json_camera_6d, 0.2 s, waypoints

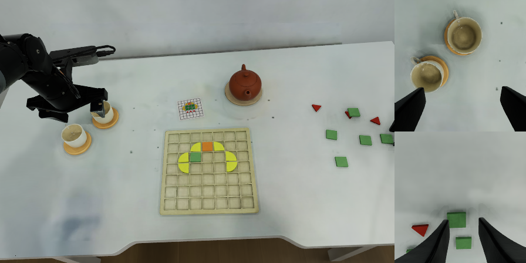R 474 11 662, -7 53 85, -13 84 -53, 34. L -264 -41 652, 8 38 92, 99 -12 -4, 83. Camera 630, -7 -53 -84
{"right": {"position": [0.474, 0.011, 0.662], "rotation": [0.989, 0.147, -0.013, -0.132, 0.837, -0.531], "gripper": 0.034}, "left": {"position": [-0.264, -0.041, 0.652], "rotation": [-0.100, -0.917, 0.386, 0.992, -0.124, -0.038], "gripper": 0.083}}

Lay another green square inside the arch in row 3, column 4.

{"right": {"position": [0.476, 0.002, 0.664], "rotation": [0.988, 0.152, -0.014, -0.138, 0.850, -0.508], "gripper": 0.035}, "left": {"position": [-0.264, -0.041, 0.652], "rotation": [-0.101, -0.917, 0.386, 0.991, -0.125, -0.038], "gripper": 0.084}}
